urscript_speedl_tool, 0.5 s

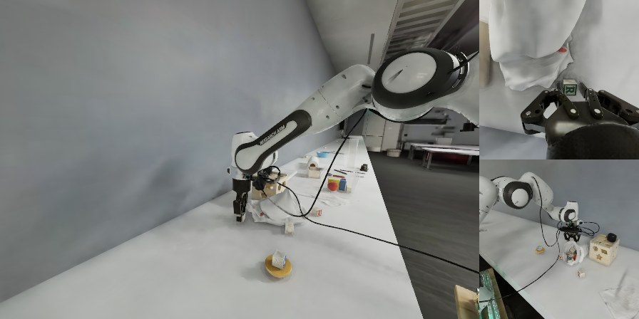R 12 371 661, -1 100 0, -28 0 -96, 50. Camera 391, 0 19 98, 100 -2 0

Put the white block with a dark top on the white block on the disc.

speedl(in_tool([0.001, 0.000, 0.000, 0.01, 0.00, 0.00]), a=5)
rq_move(255)
